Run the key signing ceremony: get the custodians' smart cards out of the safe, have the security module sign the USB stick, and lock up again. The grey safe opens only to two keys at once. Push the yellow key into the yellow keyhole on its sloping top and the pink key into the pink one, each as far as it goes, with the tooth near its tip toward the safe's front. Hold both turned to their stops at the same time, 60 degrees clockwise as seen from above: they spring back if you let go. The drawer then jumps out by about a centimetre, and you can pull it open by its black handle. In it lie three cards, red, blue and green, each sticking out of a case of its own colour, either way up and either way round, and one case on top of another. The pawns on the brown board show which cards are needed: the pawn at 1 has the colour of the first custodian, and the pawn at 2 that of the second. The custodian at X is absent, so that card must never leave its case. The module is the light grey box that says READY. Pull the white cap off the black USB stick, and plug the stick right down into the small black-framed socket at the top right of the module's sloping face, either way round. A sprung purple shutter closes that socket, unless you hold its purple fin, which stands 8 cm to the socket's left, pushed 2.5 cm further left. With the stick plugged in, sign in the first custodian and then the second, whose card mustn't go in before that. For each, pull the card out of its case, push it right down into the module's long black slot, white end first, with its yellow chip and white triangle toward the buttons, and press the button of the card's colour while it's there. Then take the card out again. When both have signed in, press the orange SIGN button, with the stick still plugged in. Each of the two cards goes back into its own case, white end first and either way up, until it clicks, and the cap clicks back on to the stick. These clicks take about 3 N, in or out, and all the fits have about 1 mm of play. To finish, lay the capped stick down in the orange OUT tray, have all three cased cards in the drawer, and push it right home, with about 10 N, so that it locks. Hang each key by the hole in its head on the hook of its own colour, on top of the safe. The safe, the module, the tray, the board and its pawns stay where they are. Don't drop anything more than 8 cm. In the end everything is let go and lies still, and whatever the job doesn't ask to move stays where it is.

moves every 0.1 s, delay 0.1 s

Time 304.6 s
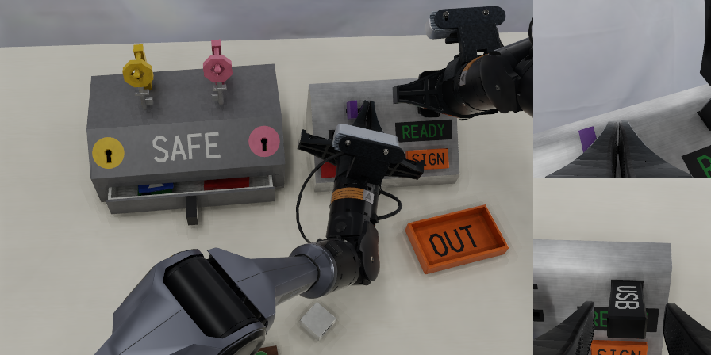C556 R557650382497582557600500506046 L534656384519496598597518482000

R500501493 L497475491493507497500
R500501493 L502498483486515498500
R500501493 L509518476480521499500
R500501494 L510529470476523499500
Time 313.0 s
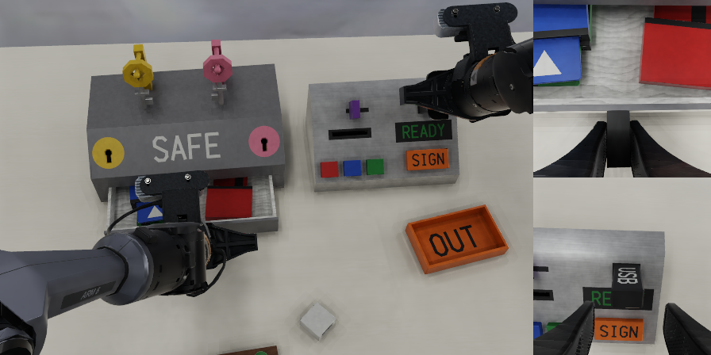C556 R558645376497583556600500506046 L476677342496587550600500508014

L501501485
L501501486
L501501486
L501501486
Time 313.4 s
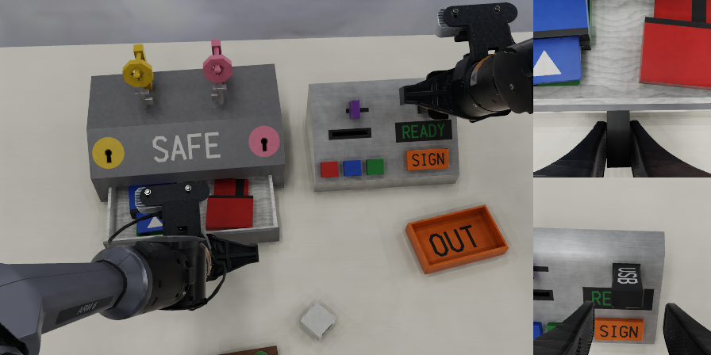C556 R558645376497583556600500506046 L476677338496587549600500508014

L501501486
L501501487
L500501488
L500501491
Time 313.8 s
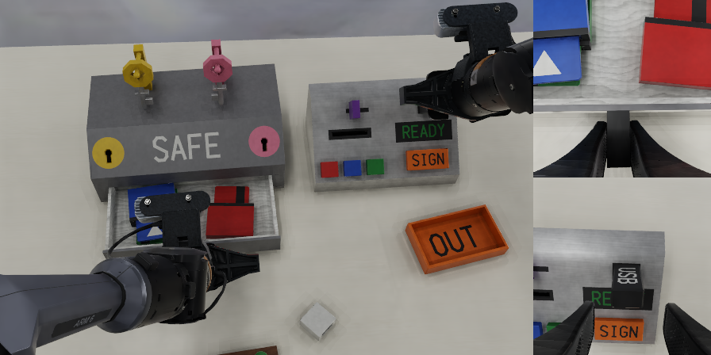C556 R558645376497583556600500506046 L476677335496587549600500508014

L500501494
L500501496
L500501496
L500501496
L500501496
L500501496
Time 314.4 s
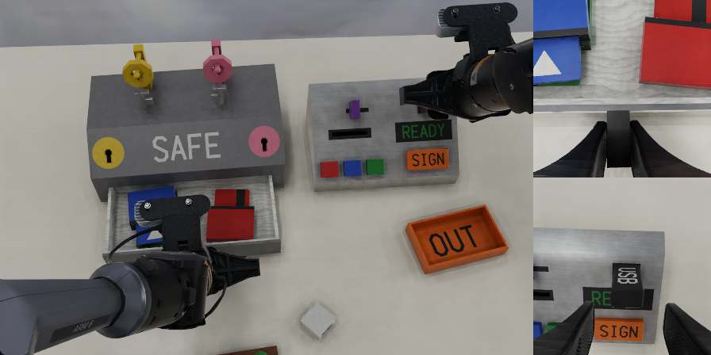C556 R558645376497583556600500506046 L476677334496587549600500508014

L500501497
hold
hold
hold
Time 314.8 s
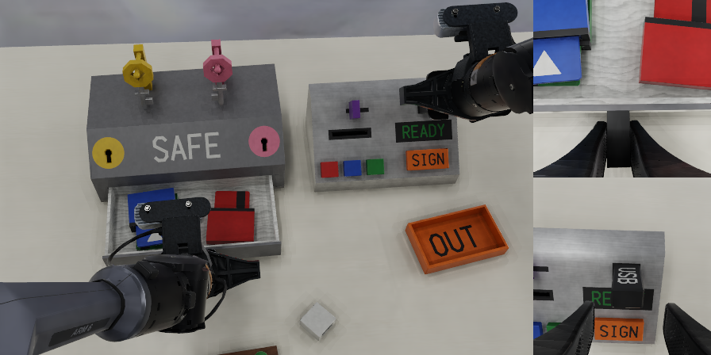C556 R558645376497583556600500506046 L476677333496587549600500508014

hold
L500500500500500500540
L500500500500500500540
L500500501500500500540
L499499502501500500531
L499499503501500500516
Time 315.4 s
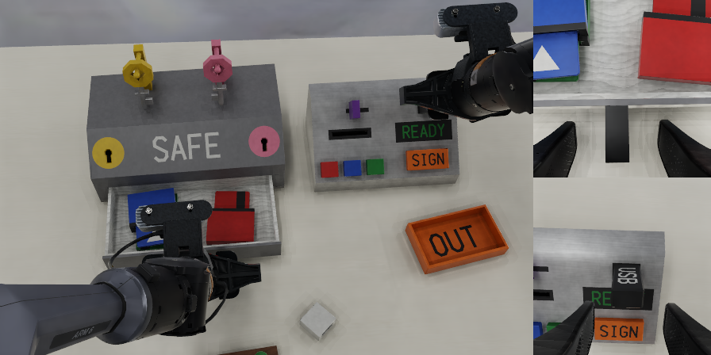C556 R558645376497583556600500506046 L477678333496587549600500508061

L499499502500499500506
L500499502
hold
L500499502
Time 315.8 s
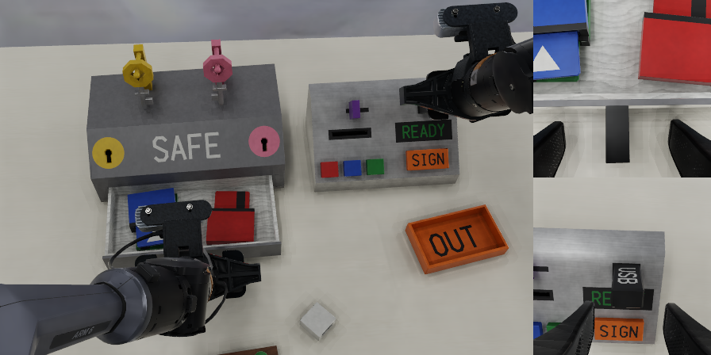C556 R558645376497583556600500506046 L477678333496587549600500508072

R487499493499501505500 L499490498
R473498486497503510500 L498481492
R466498481496504513500 L497475489
R463498479496505514500 L489471493501498500500
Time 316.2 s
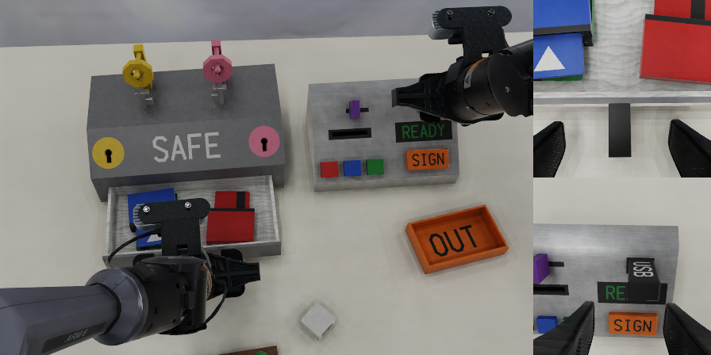C556 R553644374493584555600505505046 L476675332496587549600500509072

R462498478496506515500 L481471498501497500500
R464498480496506514500 L476473501501497500500
R463498480496506515500 L476481512501496500500
R463497480496506515500 L479488521502496500500
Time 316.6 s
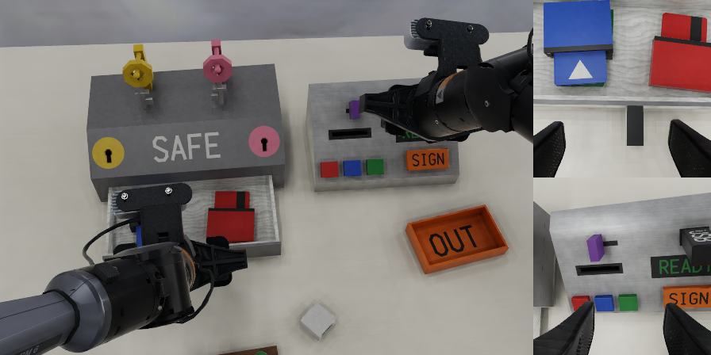C556 R541643366483584551598520500046 L472666332495586550599499511072

R465497481496506514500 L483492526502497500500
R476497488498505510500 L491493520
R488498495499503506500 L495499519501499500500
R496499500501502503500 L497502518
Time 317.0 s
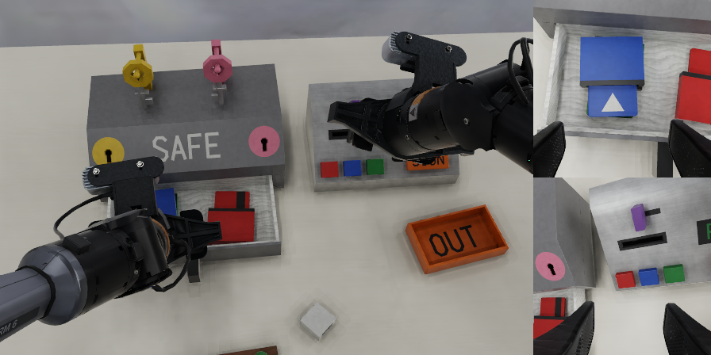C556 R531643359475584548595531494046 L465664338492586551599500516072

R499498503 L498503519
R500498503 L498503517501500499500
R500498504 L500502515
R500498504 L501501513
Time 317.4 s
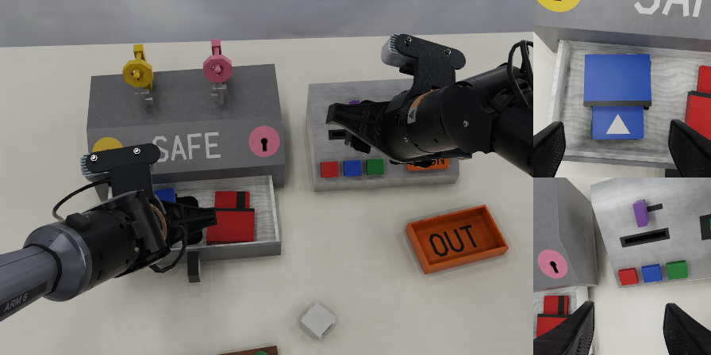C556 R531643359475584548594532493046 L463665343490586551598501518072

R500498503 L501500512502501499500
R500499502 L501500511
L501501511
L501500511502500499500
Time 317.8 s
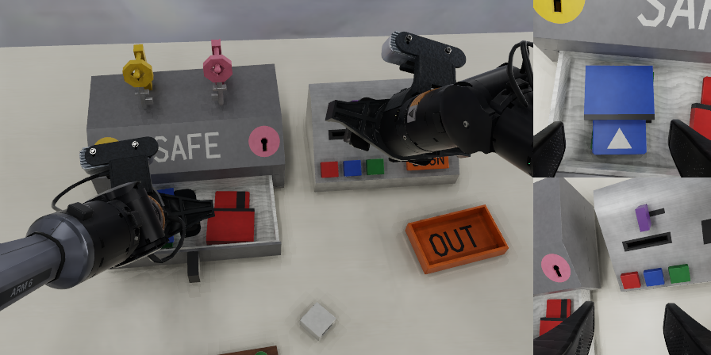C556 R530642360474583549594533493046 L462666346490586551598501518072

L502499508
L503499505
L503498503
L503498503
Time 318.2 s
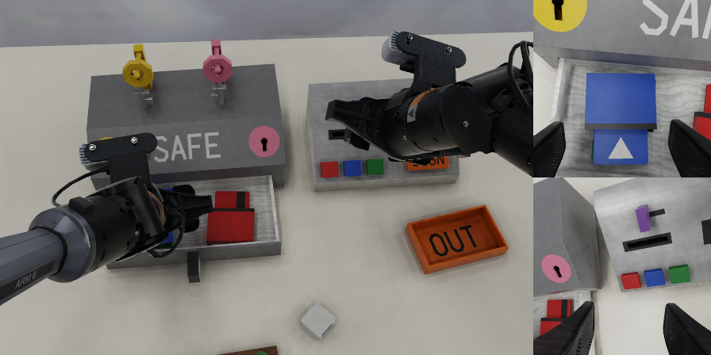C556 R530642360474583549594533493046 L462666348490585551598501518072

L503499503
L503499503
L503499502
L502499502
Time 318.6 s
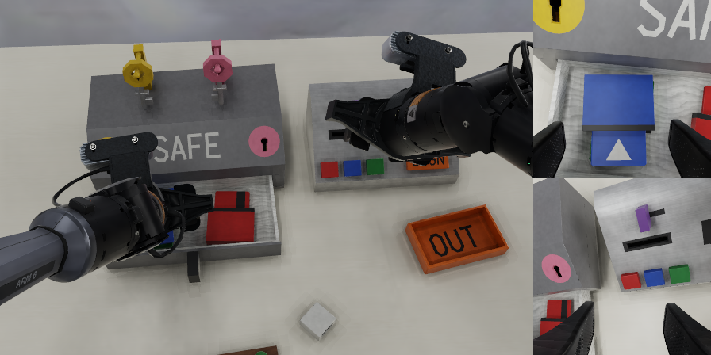C556 R530642360474583549594533493046 L462666348491585552598500518072

hold
hold
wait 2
L499507504500501500507
L498513508500501500507
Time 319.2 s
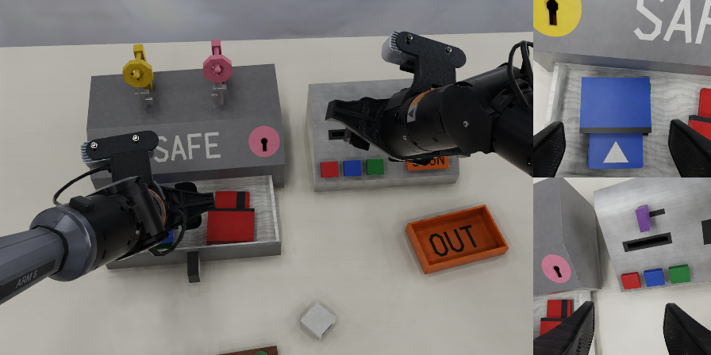C556 R530642360474583549594533493046 L463666349491585552598499518073

L498516510
L499513509
L500510508
L499508506
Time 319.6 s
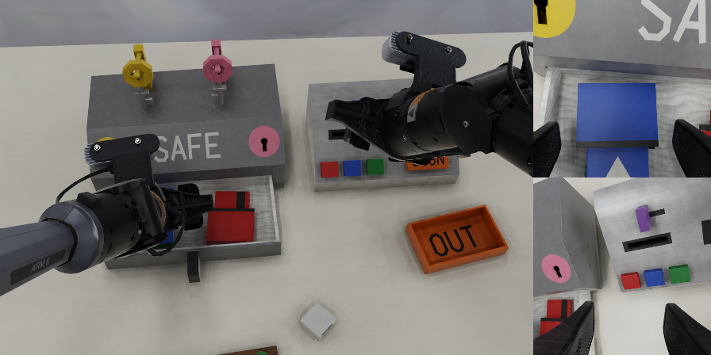C556 R530642360474583549594533493046 L462671351491585552599500517078

L499507506
L499507505
L499507505
L499507505
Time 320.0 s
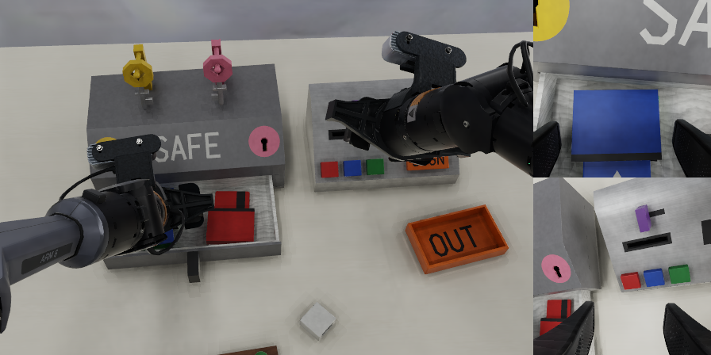C556 R530642360474583549594533493046 L462674353492585552599499517078

L499506504
L499503503
hold
hold
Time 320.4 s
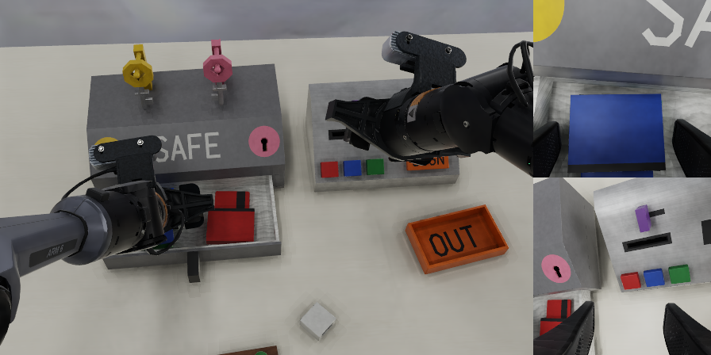C556 R530642360474583549594533493046 L461675354492585552599499517078

hold
hold
R500500500500500500529 L500500500500500500460
R500500500500500500529 L500500500500500500460
R500500500500500500516 L500500500500500500460
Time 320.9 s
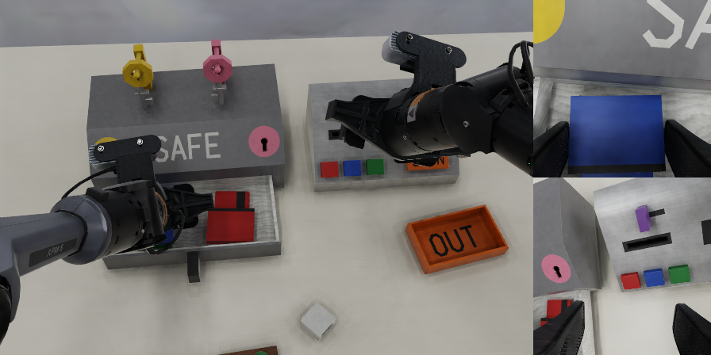C556 R530642360474583549594533493066 L461675354492585552599499517064

L500500500500500500460
L500500500500500500460
L500500500500500500460
hold
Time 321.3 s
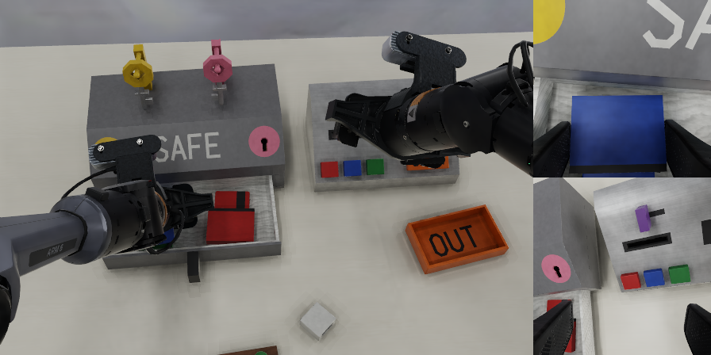C556 R530642360474583549594533493074 L461675354492585552599499517062

L500485499500499499490
L500470499500498497490
L500472499
L501473498502496492490
L502478496503493486490
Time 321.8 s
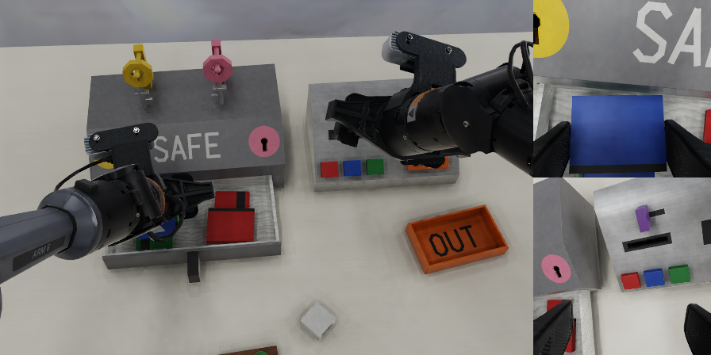C556 R530642360474583549594533493074 L462670355494585552598495518062

L503478496504490481490
L505480495505489478490
L507481495506489477490
L507480496506489477490
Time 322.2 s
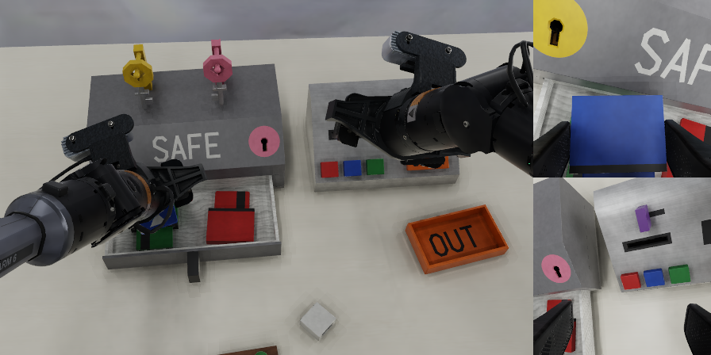C556 R530642360474583549594533493074 L463664354503583556593477528062

L508480496506489477490
L508479496505489476490
L508480496505489476490
L508480496505490476490
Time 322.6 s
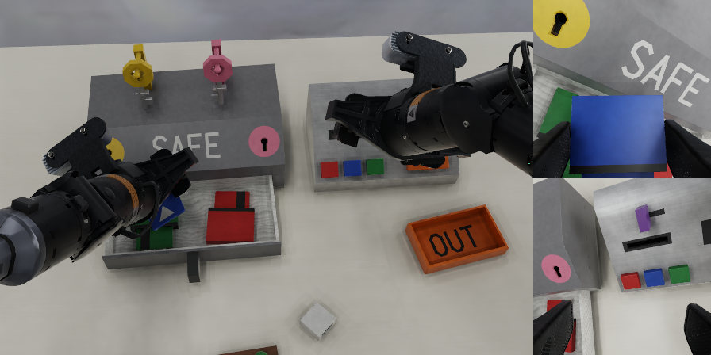C556 R530642360474583549594533493074 L465659353515576563581454537062

L507481497506490477490
L507481497507489476490
R486498494501503507500 L506481498507488476490
R473495488503506513500 L505482498507488477490
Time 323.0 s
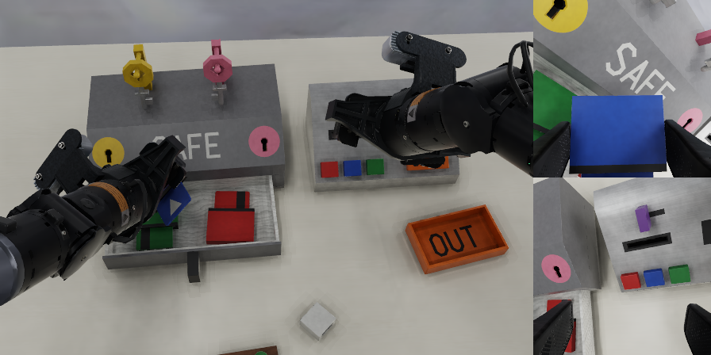C556 R530643360474583549594534492074 L467655352525568569562434543062

R462492484504507519500 L505482499507489478490
R456489482505507522500 L506483498508489478490
R456489482505507523500 L506484498508489477490
R457489482504508523500 L506485497507489476490
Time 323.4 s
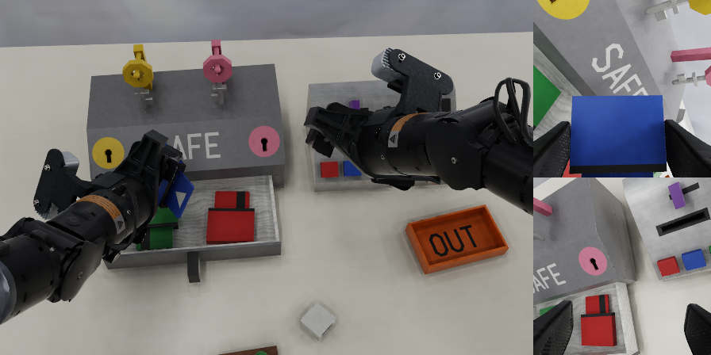C556 R520641354463576554585551486074 L468651352529557577539419545062

R457488482502507523500 L506485497507489476490
R458488482501507524500 L507486497507489476490
R458488481501506523500 L506488497507489477490
R458489481500506524500 L505490498507489477490
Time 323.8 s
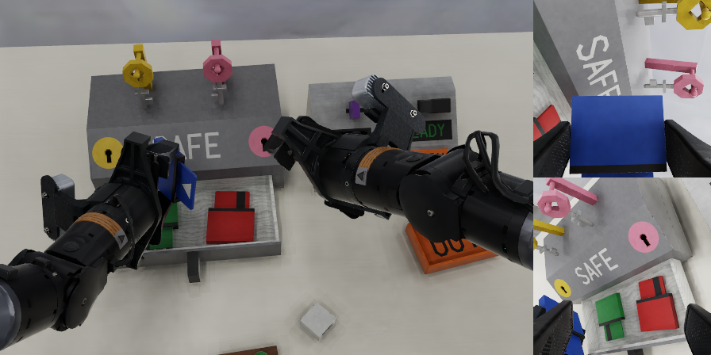C556 R507639348451564559568571480074 L470648351531543585511410541062

R458489481500506523500 L504492497506488477490
R459489481499506523500 L504492497506488477490
R461492486498505521500 L503492497506488477490
R464497490498504518500 L502493497505489478490
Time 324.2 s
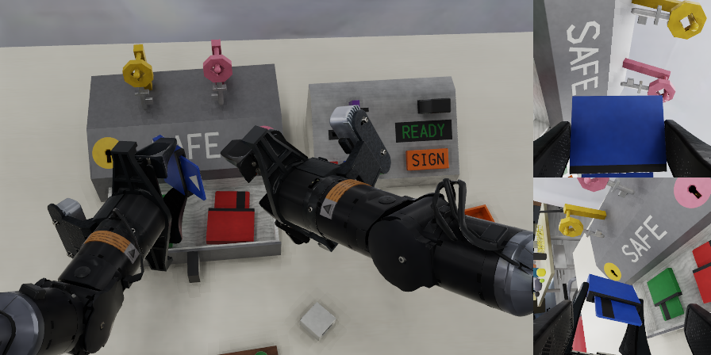C556 R494634341439550562545586475074 L473645351529529591484408534062

R475502494498502512500 L501494497504492485490
R481506503500501506500 L499497498503495492490
R484508509 L498499498502498498490
R484508512 L498500498
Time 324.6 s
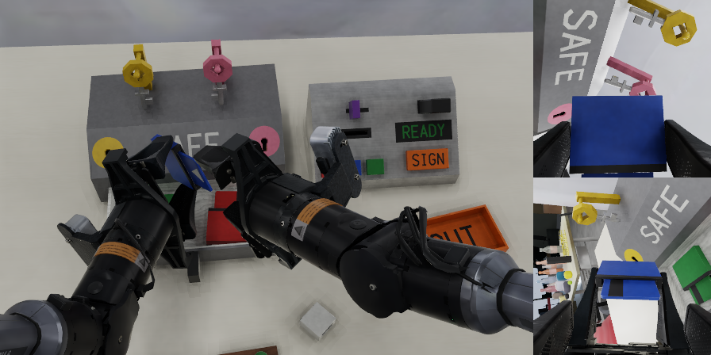C556 R487635340436544563533590471074 L473644351525520595466410528062

R486505509 L499500497
R487503508 L499500498
R489502508 L499500498
R489502508
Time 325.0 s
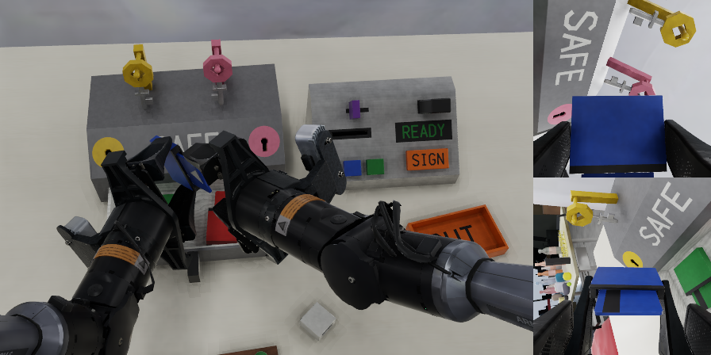C556 R483637342436544563532590470074 L473644351524520595466410528062

R490503507
R490503507
R490503508
R492502506
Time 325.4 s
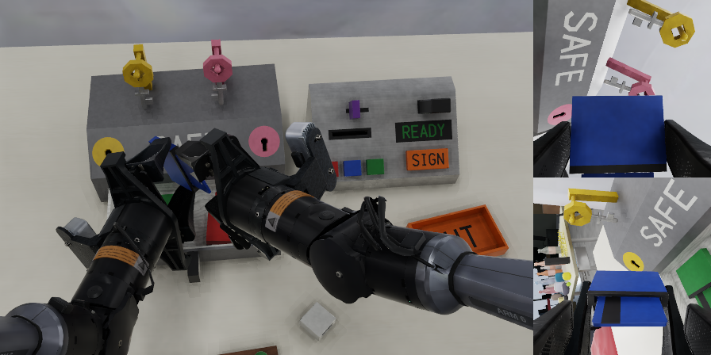C556 R481639344436544563532590470074 L473644350524520595466410527062

R494500504
R496500503
R496499502
R496499502
R496499502
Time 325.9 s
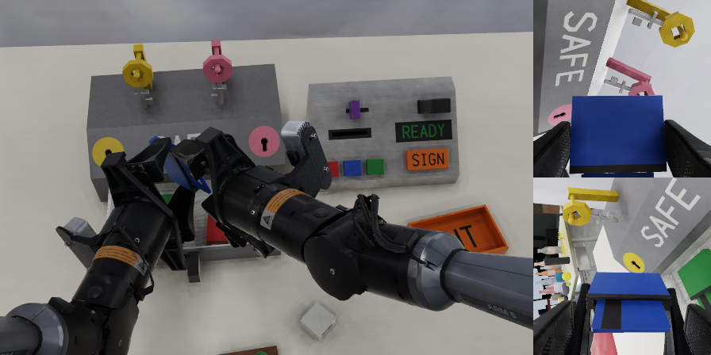C556 R480639345436544563532590471074 L473644350524520595467410527062

R497499502
R498500501
hold
hold
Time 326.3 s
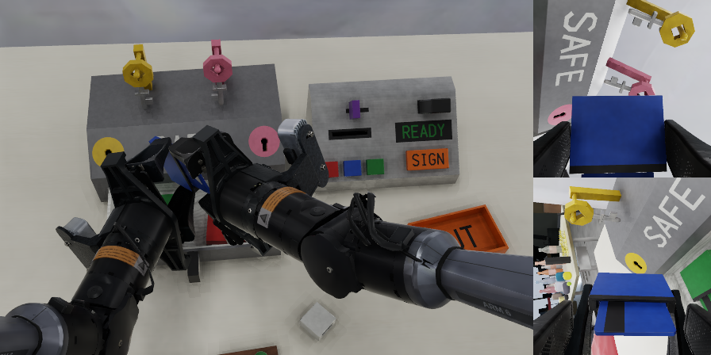C556 R479639345435543563533590472074 L473644350524520595467410527062

hold
hold
R500500500500500500460
R500500500500500500460
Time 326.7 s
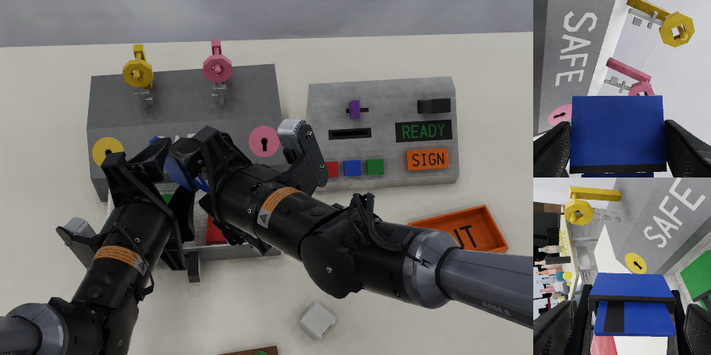C556 R479639345435543563533590472067 L473644350524520595467410527062

R500500500500500500460
R500499500500500500460
R500499500500500500460
R500499500500500500460
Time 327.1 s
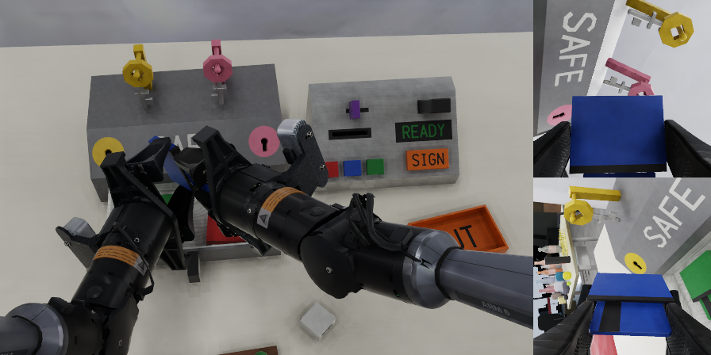C556 R479639345435543563533590472047 L473644350524520595467410527062

R502499497
R504499494
R510495487
R517491480
R522488475
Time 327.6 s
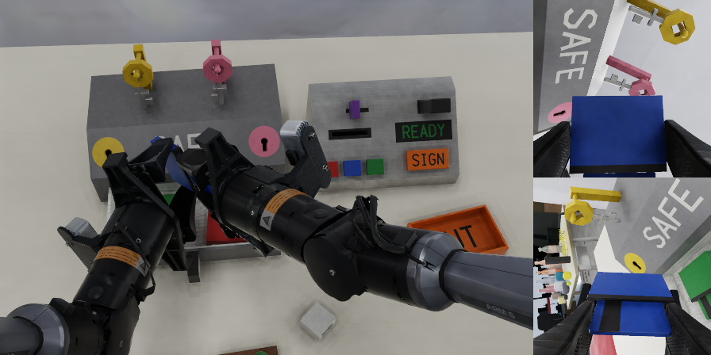C556 R481639345436543563533590472047 L474644350526519595467410527062

R522485472 L495501502
R522484472 L492503503498497500490
R523487474499499498490 L498502501
R525497488498497491490 L502502499
